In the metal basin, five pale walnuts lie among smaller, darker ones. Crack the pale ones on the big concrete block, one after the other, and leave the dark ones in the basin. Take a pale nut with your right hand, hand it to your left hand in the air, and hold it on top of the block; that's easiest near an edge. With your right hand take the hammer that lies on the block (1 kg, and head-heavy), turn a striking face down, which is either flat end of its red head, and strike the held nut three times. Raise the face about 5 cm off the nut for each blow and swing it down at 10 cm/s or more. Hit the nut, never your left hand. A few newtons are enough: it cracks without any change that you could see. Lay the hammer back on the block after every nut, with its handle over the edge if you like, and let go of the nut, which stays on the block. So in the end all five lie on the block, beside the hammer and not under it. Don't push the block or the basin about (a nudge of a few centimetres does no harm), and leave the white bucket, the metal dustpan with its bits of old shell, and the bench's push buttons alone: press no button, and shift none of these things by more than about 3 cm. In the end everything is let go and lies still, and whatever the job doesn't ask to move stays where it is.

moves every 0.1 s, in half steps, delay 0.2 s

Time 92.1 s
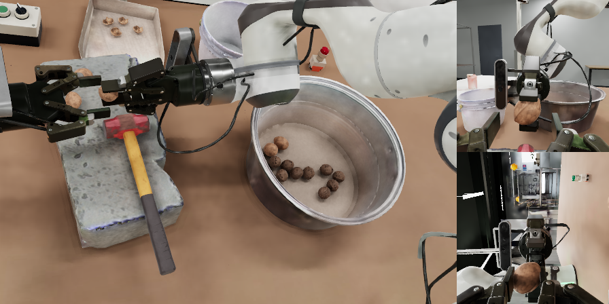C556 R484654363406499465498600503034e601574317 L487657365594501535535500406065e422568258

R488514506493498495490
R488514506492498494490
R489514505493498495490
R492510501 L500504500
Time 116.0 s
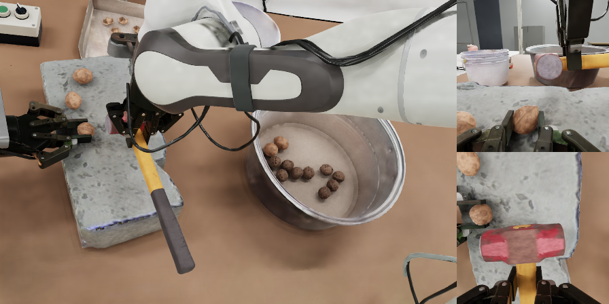C556 R502677355493599486593512534025e595565297 L478688366592516535535501406032e432583268

R492542558518498488490 L498514503
R485532556519498491490 L498514503
R478522553519498494490 L498514503
R474516550519496497490 L498514503
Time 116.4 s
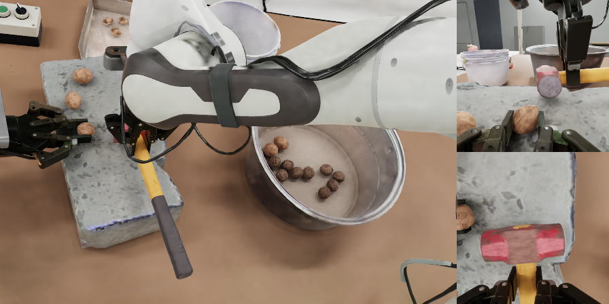C556 R504684355500599487594505533025e592568298 L478688366592516535535501406032e432583268

R476512549519496497490 L498514503
R477512547519496497490 L498514503
R478514546519496497490 L498514503
R478514546519496497490 L498514503
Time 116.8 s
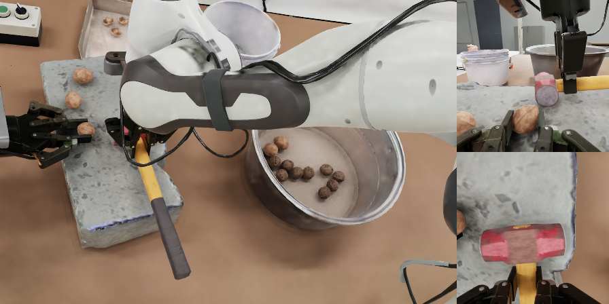C556 R504688356500599488595504532025e590569299 L478688366592516535535501406032e432583268

R478514546519496497490 L498514503
R478512546519496497490 L498514503
R478512546519494497490 L498514503
R478512546519494497490 L498514503
R478512546519494497490 L498514503
R478512546519494497490 L498514503
R480510542517496497490 L498514503
R486508537512496496490 L498514503
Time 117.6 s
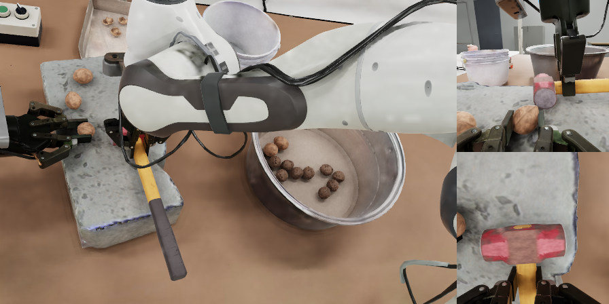C556 R503688356500599490595503533025e589569299 L478688366592516535535501406032e432583268

R491504538511496498490 L498514503
R493504531508498499490 L498514503
R496502519 L498514503
R500502510 L498514503
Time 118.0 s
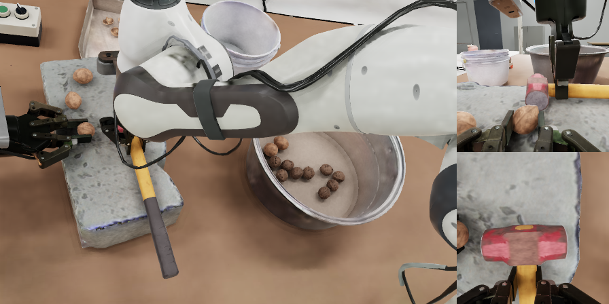C556 R501689360501600494594501534025e588571299 L478688366592516535535501406032e432583268

R502502504 L498514503
L498514503
L498514503
L498514503
